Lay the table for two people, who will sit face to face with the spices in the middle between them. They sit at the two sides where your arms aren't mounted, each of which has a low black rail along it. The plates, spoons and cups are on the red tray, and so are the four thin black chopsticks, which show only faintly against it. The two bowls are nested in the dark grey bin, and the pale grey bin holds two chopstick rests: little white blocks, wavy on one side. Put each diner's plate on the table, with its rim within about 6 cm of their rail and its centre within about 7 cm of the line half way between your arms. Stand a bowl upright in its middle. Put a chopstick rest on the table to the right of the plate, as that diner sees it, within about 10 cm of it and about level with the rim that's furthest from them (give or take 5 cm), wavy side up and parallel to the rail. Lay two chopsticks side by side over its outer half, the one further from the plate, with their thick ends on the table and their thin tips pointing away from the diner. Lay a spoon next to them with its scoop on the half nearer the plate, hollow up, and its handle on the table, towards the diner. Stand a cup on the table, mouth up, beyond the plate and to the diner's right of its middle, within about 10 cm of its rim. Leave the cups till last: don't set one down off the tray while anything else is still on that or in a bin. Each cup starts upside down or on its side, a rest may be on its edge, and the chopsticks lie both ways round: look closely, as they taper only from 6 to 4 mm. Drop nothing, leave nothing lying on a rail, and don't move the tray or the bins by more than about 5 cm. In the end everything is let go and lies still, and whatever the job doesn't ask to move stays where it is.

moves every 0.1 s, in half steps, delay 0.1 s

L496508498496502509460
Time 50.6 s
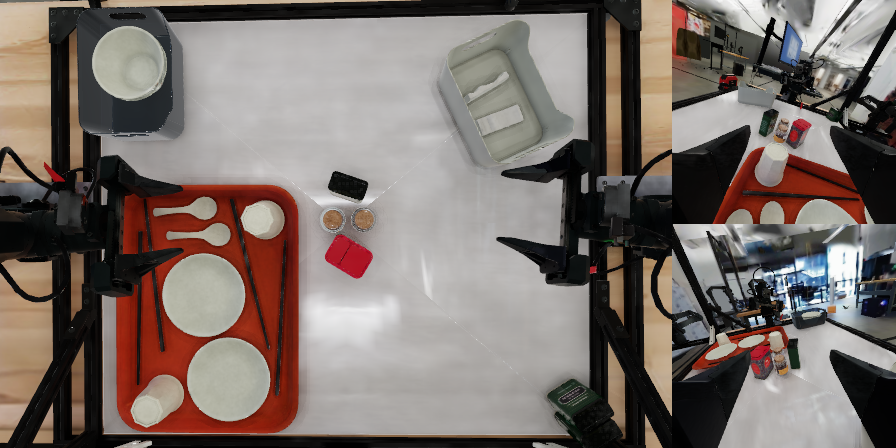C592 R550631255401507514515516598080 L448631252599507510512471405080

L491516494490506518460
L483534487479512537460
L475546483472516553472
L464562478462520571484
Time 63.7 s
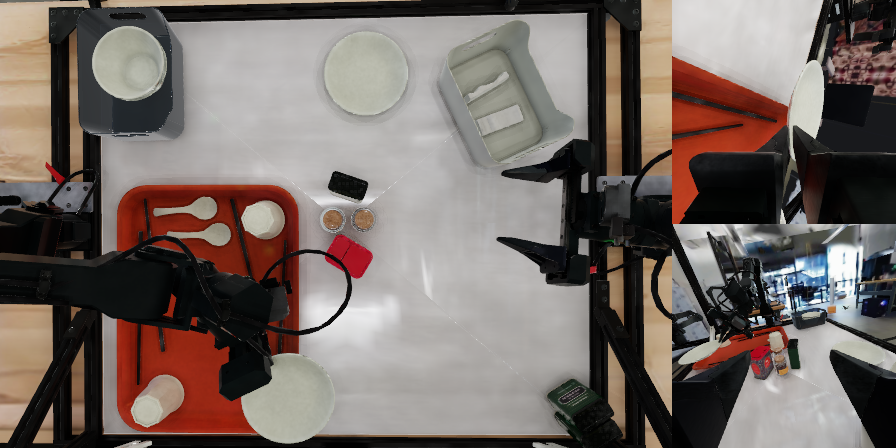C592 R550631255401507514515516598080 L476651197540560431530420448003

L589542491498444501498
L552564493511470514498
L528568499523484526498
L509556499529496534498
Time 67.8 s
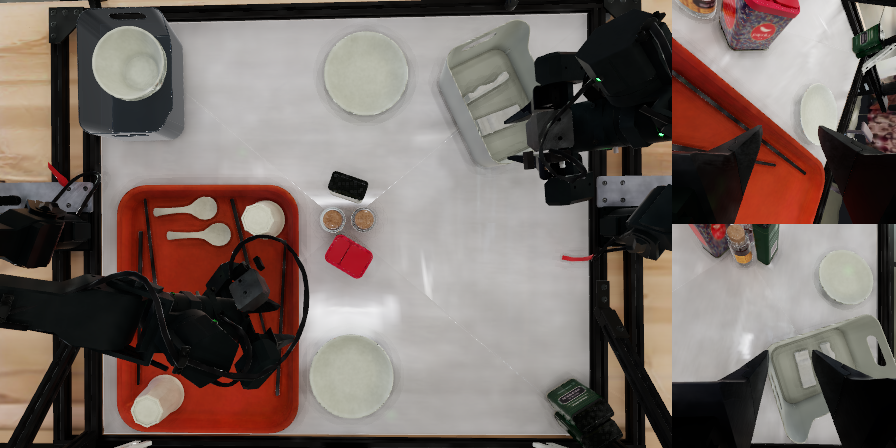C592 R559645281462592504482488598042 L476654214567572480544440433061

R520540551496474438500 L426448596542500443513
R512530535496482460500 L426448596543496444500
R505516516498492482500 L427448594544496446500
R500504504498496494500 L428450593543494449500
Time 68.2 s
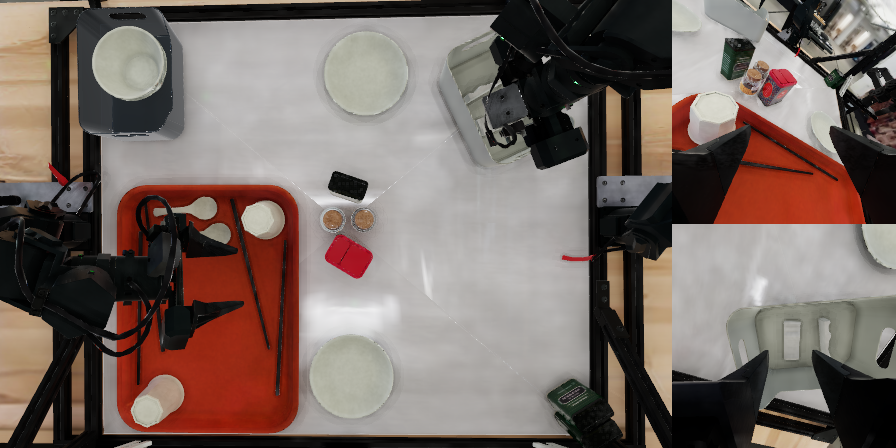C592 R563652290500600499463501593042 L462643234590543497521450416079

L437458580539494457500
L446464568533494462500
L464476544522496474500
L478486526514498484500
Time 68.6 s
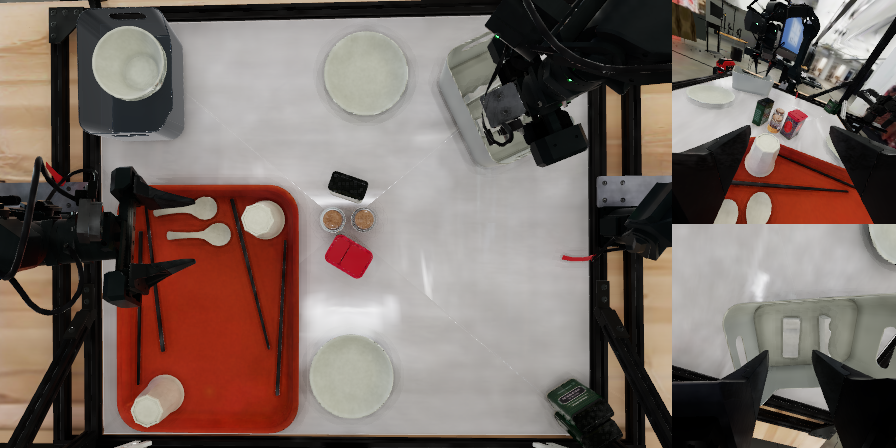C592 R563652291502600499463501593042 L450633249599514508512467406079

L489494509506500494500
L497500502
hold
hold
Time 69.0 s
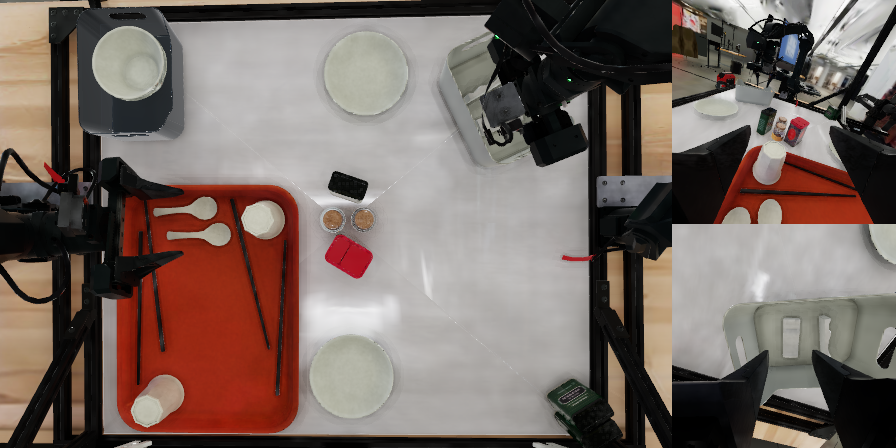C592 R563652291502600499463501593042 L448632251599508508510470405079

hold
hold
R503512501
R502520503503502501500
R503544505
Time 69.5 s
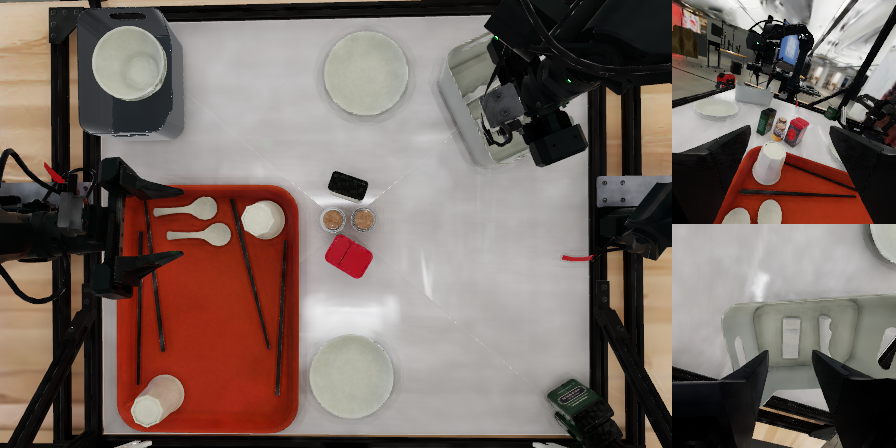C592 R563654291501600499463501593042 L448632251599508508510470405079

R502560506
R503568505502502499500
R502564506
R500552504
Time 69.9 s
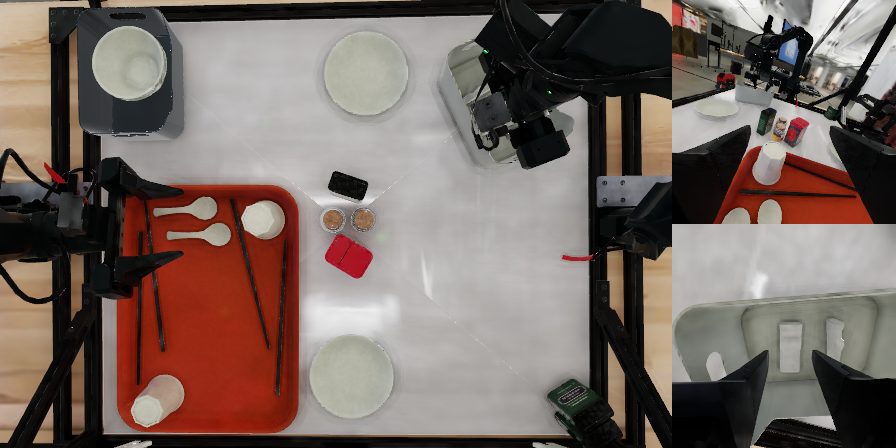C592 R564665292501600500464500593042 L448632251599508508510470405079

R501544502
R501530502
R502520499
R502508499500502500460
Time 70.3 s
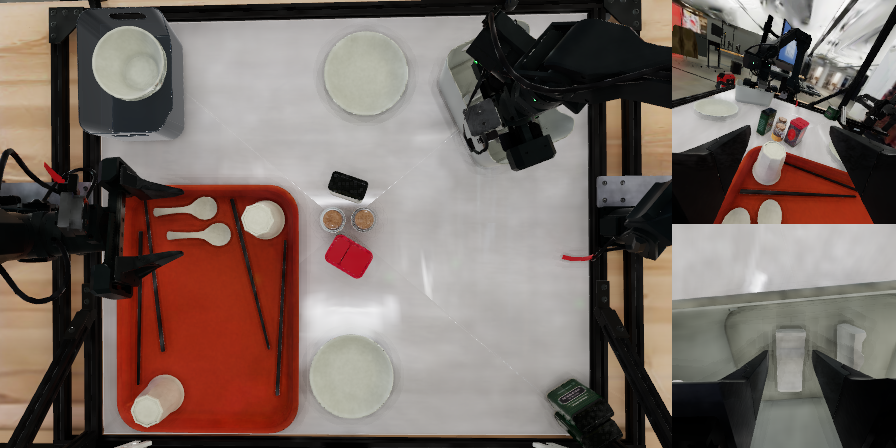C592 R564672292501600501464500593042 L448632251599508508510470405079

R503506498500500500460
R503506498499500498471
R502506496499500498473
R502506499500500500473
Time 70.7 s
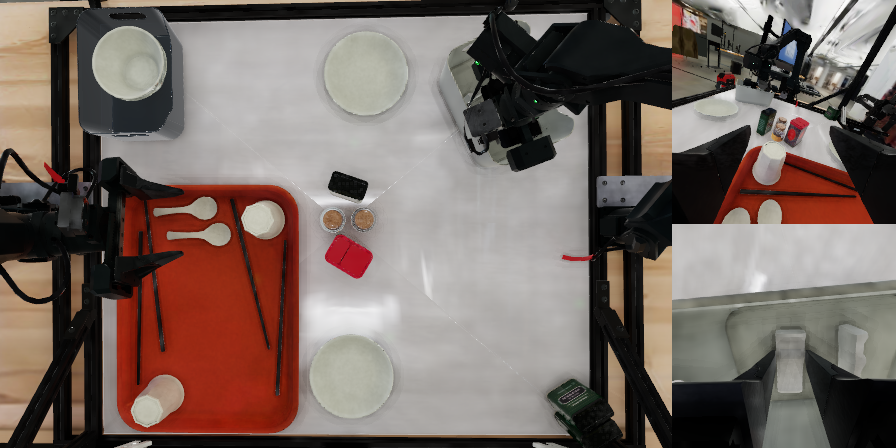C592 R564672292501600501464499593028 L448632251599508508510470405079

R502506499500500500473
R503506498
R502506496
R503506498
R503506498
R503506498
R503506498
R503506498
R503506498
R503498498
R503490498
R502472499498500497490
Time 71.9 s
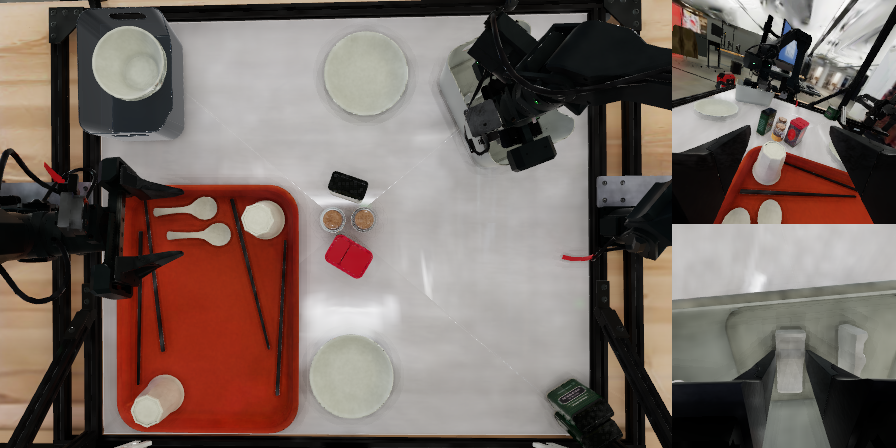C592 R564672292500600501464499593028 L448632251599508508510470405079

R502456499
R502438496
R501428494499496498490
R493422478500478500490
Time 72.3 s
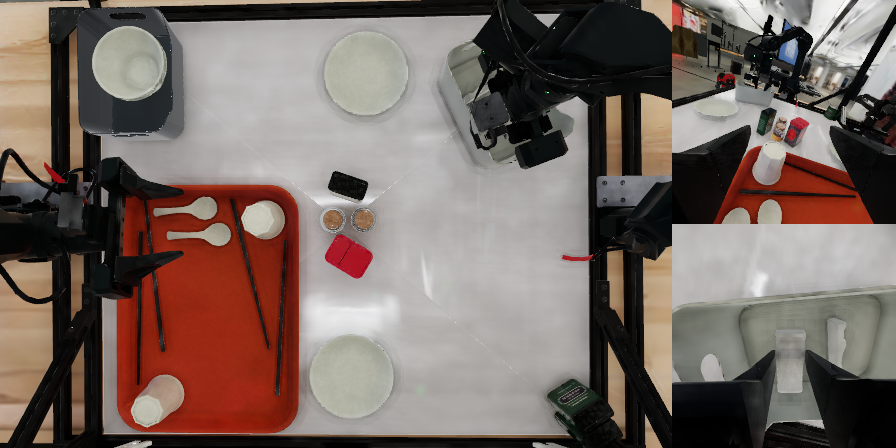C592 R563662292502600500464501593028 L448632251599508508510470405079

R489426460499462498490
R477442430500436500490
R469456411502418499490
R465478397502404499490
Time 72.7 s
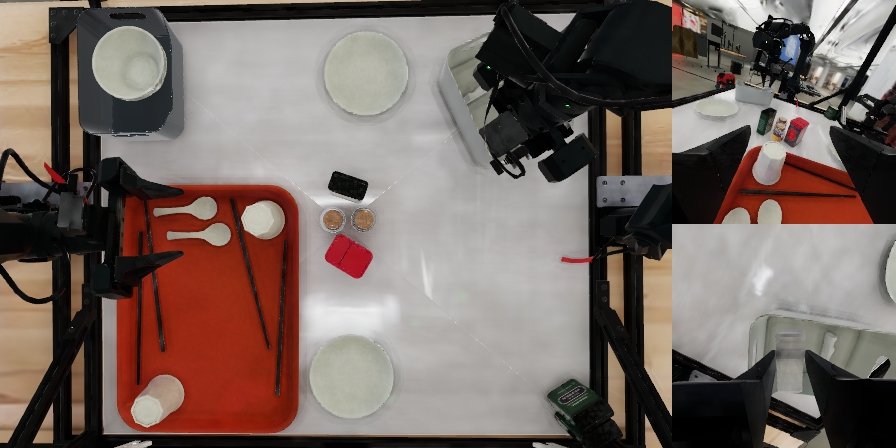C592 R560649282502600500436501577028 L448632251599508508510470405079

R463492393502400499490
R461508390500396500490
R464518390502396499490
R464530390502396499490
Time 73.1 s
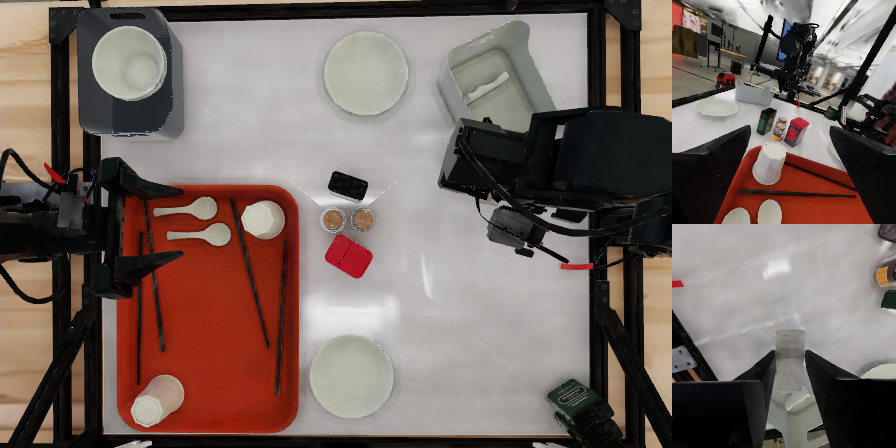C592 R553648261501600501401501517028 L448632251599508508510470405079

R464534390502398499490
R462538391502398499490
R461538390500396500490
R461538390500396500490
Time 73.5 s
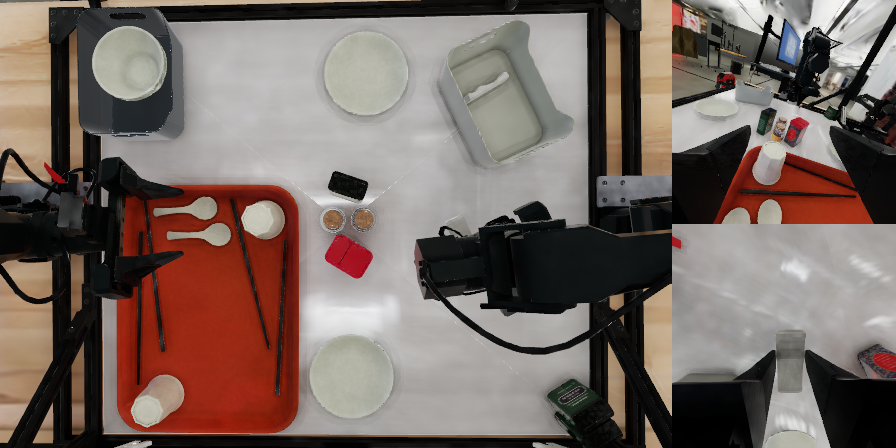C592 R546655239500600502415501448028 L448632251599508508510470405079

R461538390501398502490
R464538395503402501490
R465538399503406501490
R472540423501428502490
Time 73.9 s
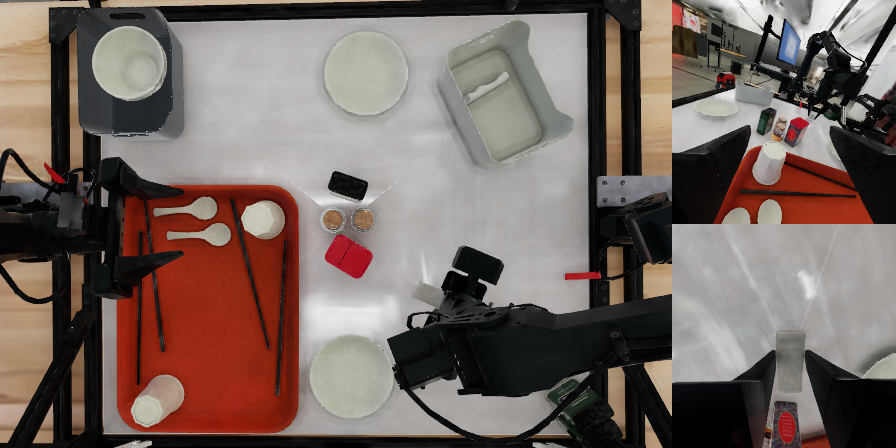C592 R538663218499600501469501405028 L448632251599508508510470405079

R478544443500446500490
R489540471500474500490
R494534487500490500490
R499524498
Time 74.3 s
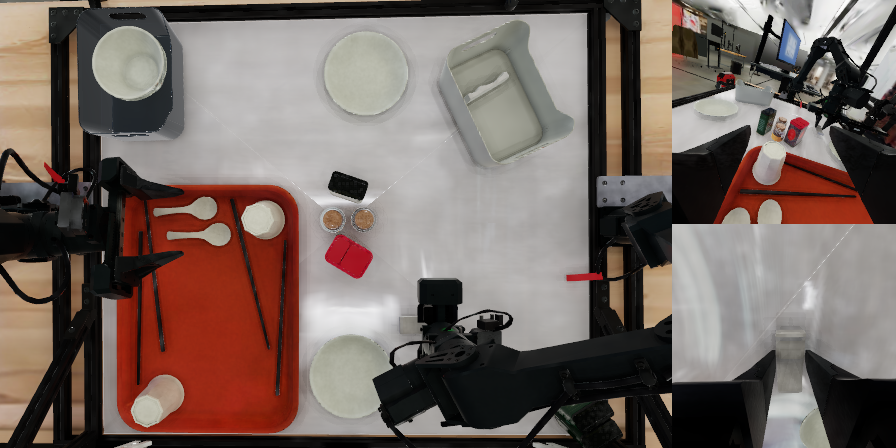C592 R534671208499600500501500400028 L448632251599508508510470405079

R500514500
R502504499
R503504501
hold
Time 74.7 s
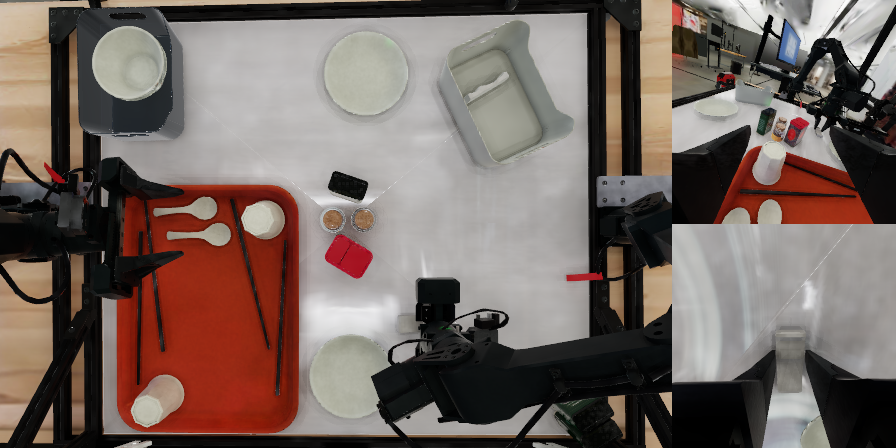C592 R534673208499600500501500400028 L448632251599508508510470405079

hold
R503504501
R501504502
R501500502500498500515
R503500501500498500515
R503496501500500500513
R500490500
R503476505499504498500
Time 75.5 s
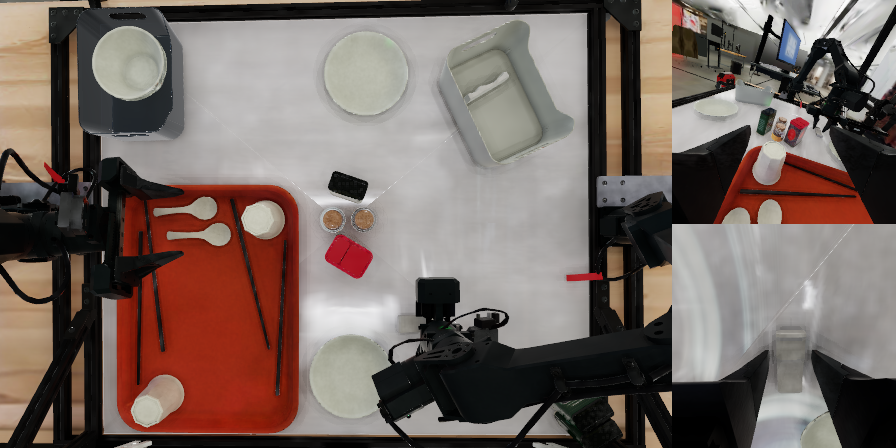C592 R534673208498600500501500400041 L448632251599508508510470405079

R504464510499506498500
R510456534501524497500
R513454558501542497500
R522458590502570496486
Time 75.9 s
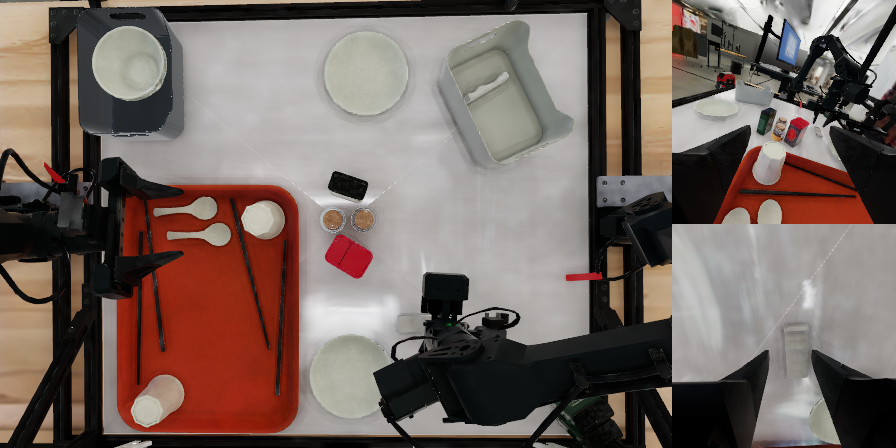C592 R535664214500600500485500401041 L448632251599508508510470405079

R527466611504586495486
R532470622506594494491
R531470624507596496500
R533470626508596497500
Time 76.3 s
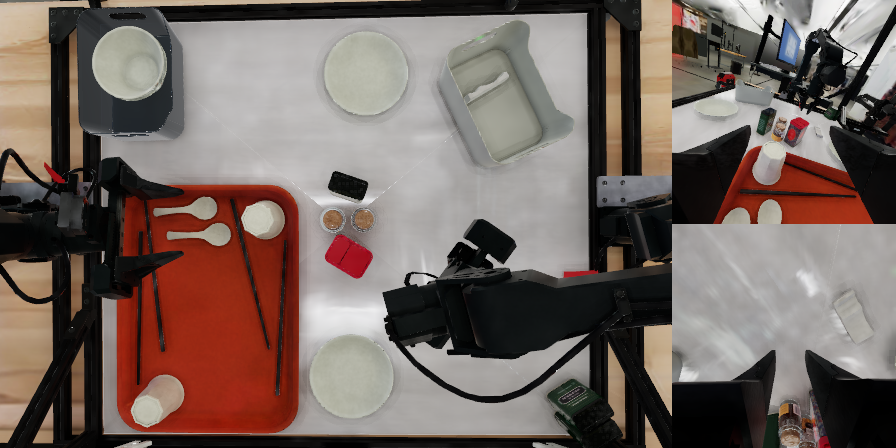C592 R540658234504600502436504423028 L448632251599508508510470405079

R533472626508598497500
R533472626509596499500
R534472628509598499500
R531472627512598500500
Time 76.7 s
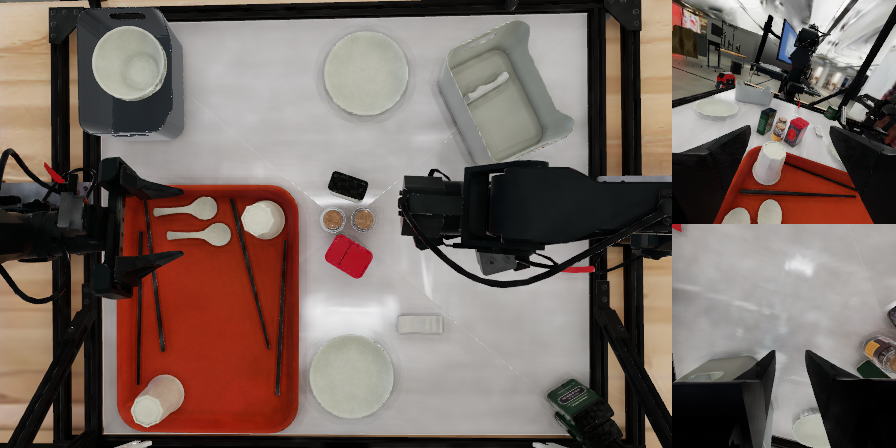C592 R546652259508600505402509481028 L448632251599508508510470405079

R531474624512596500500
R531484627514596500500
R533492626515598502500
R529500617514590503500
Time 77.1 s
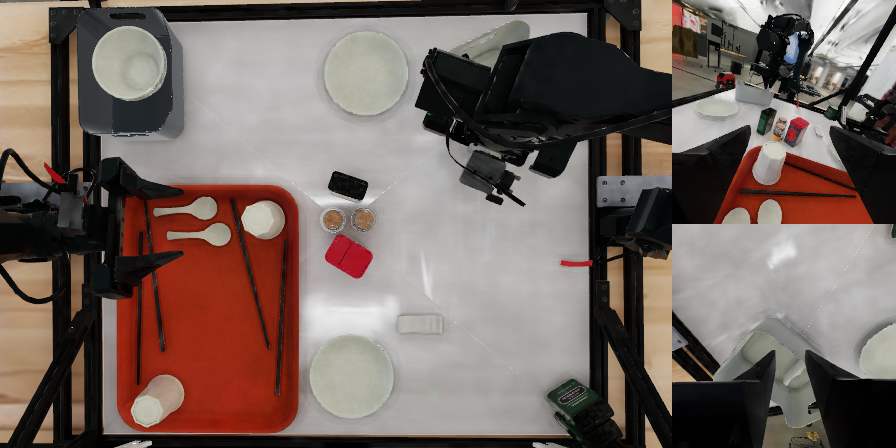C592 R552648284513599507412508547028 L448632251599508508510470405079

R525506603511580502500
R517508572510554501500
R511506547507534500500
R506504520503516501500
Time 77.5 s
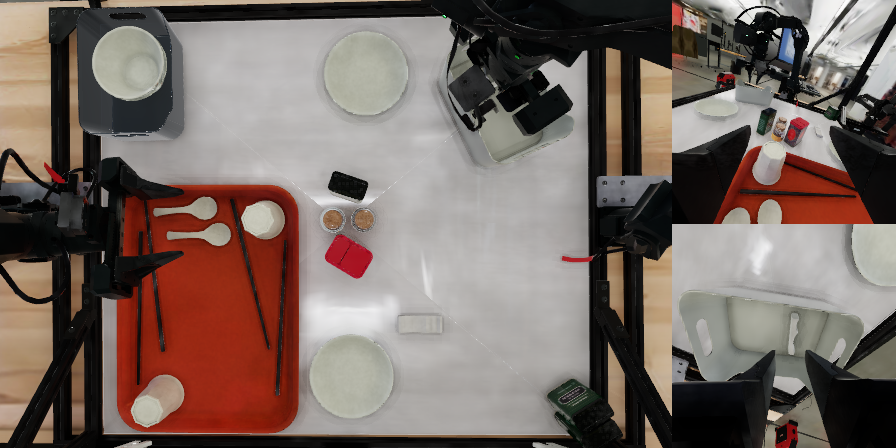C592 R556649302516598509445501584028 L448632251599508508510470405079

R503502508
hold
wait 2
R500510500
R501520502
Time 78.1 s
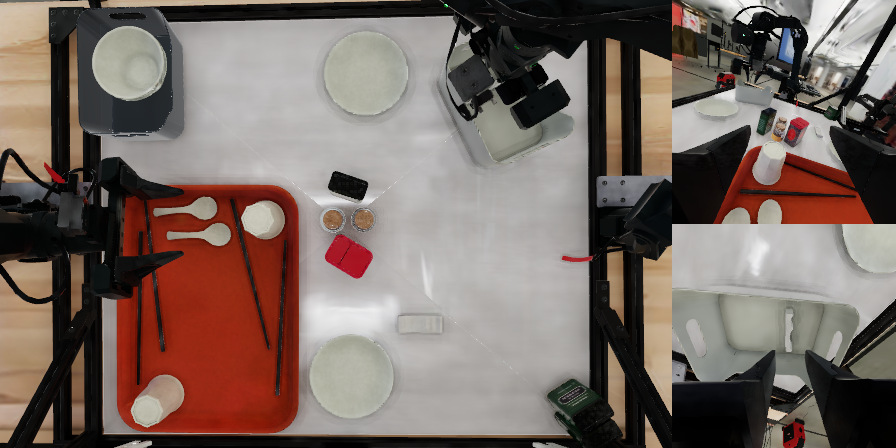C592 R557650304516598509449501586028 L448632251599508508510470405079

R502540503
R503556505
R503562505
R502560503503500501500
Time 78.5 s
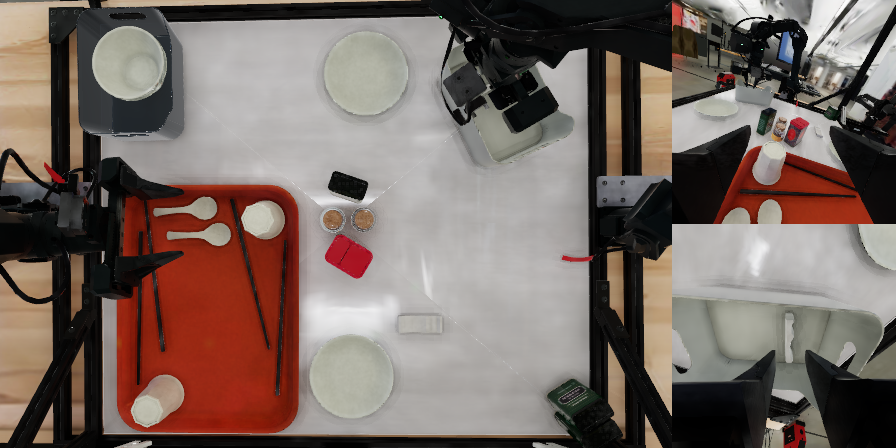C592 R557658304516598509449501586028 L448632251599508508510470405079

R501550502
R501542502
R501528502
R500518500
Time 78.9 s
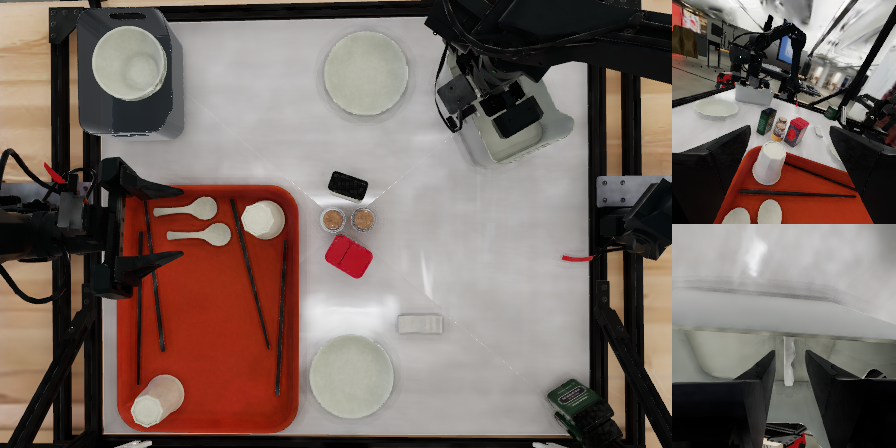C592 R557668305515598510449499586028 L448632251599508508510470405079

R500508500500500500472
R502502499499500498472
R502500499499500498484
R500500500500500500489
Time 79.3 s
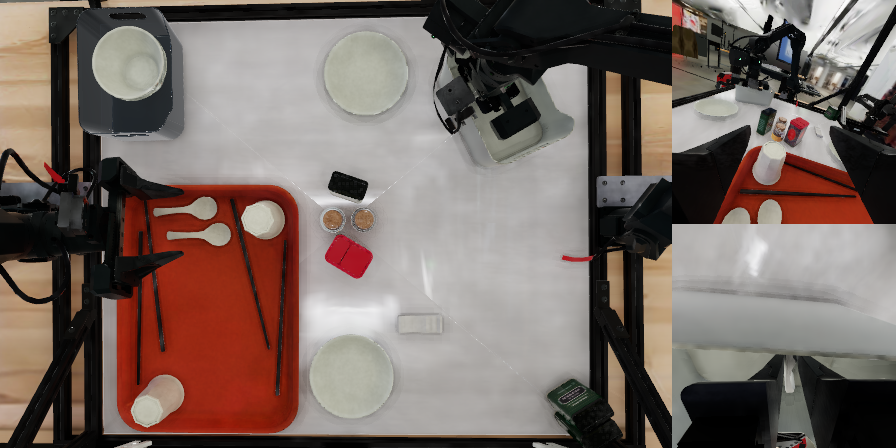C592 R557669305516598510449500586012 L448632251599508508510470405079

R500500500500500500489
R500502500500500500489
hold
R500494500500498500507
R502488499
R500468500
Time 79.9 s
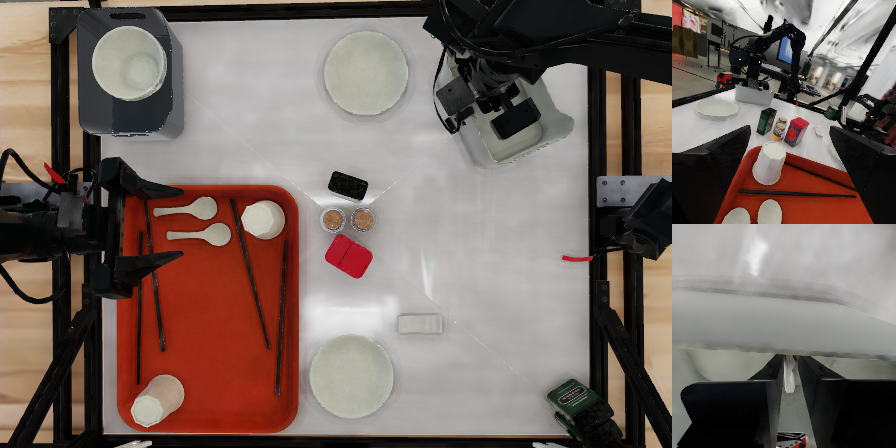C592 R557669305515598510449499586012 L448632251599508508510470405079

R500452500
R497434499499502503500
R499424498499506503500
R485424495500526507500
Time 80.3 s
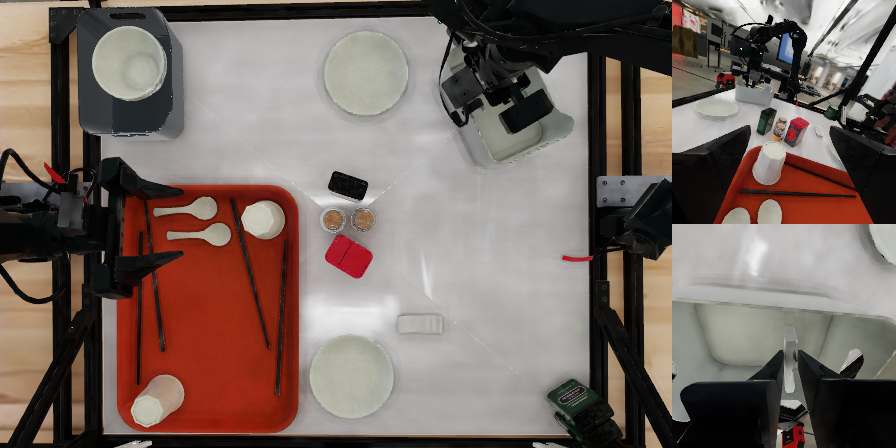C592 R557659305515598510449499586012 L448632251599508508510470405079

R471430492499546513500
R451448486495572518500
R438464485492590521500
R433478483488602519500
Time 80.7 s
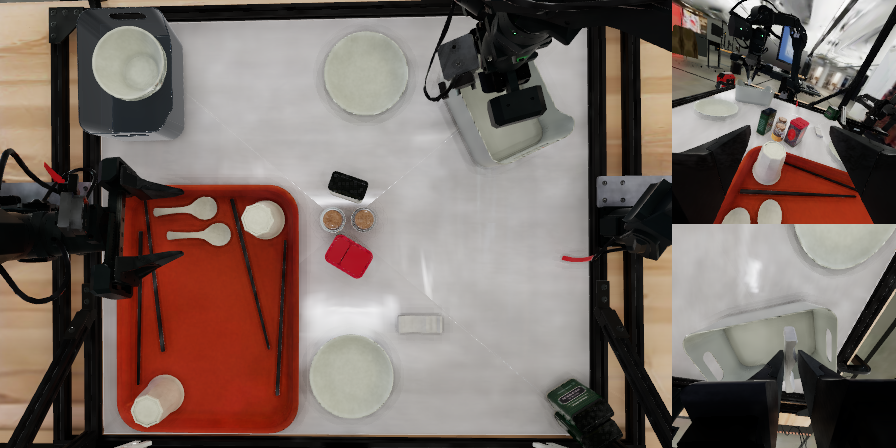C592 R550646303510599503484498599012 L448632251599508508510470405079

R431484484485604517500
R431494484482604513500
R432502482480604510500
R431514484477604508500
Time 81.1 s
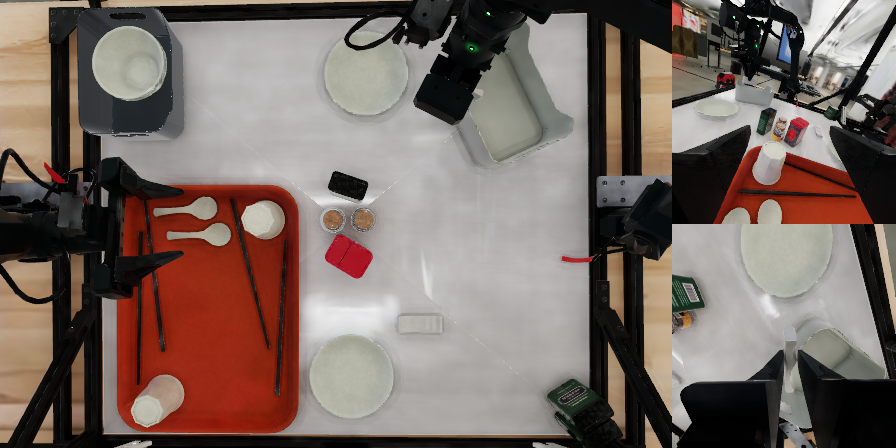C592 R537644300499600491554508584012 L448632251599508508510470405079

R430520483474604507500
R428524484469604503500
R429522486467602500500
R429522486463600497500
